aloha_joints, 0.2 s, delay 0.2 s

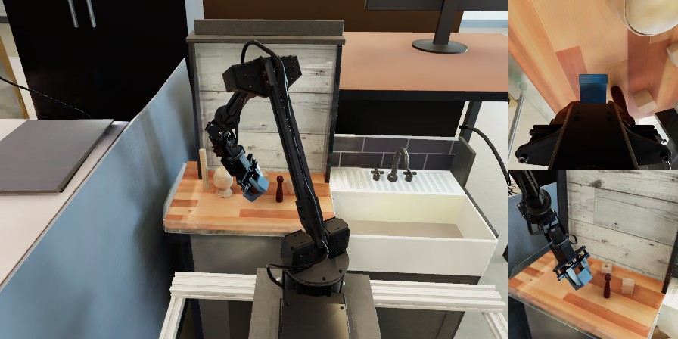R joints 33 32 12 -28 61 -27, 306 113 73, 8 -47 -88, 97 -16 17, 29. Camera -417 47 569, 84 8 -53, 9 -100 0
[0.579, 0.559, 0.204, -0.497, 1.060, -0.478, 0.52]

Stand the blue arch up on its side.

[0.761, 0.789, 0.051, -0.758, 1.452, -0.519, 0.00]
